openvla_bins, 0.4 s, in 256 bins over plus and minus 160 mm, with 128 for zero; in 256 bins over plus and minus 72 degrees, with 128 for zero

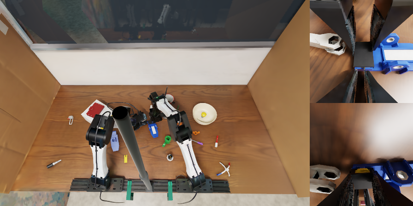R -14 128 1110, -25 61 75, 29 79 -54, 29. L -68 141 1108, 80 12 59, 28 80 -53, 9. Camera 1017, -1 -55 -83

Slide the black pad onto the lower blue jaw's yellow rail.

137 125 131 129 132 128 0 121 126 130 128 125 127 23
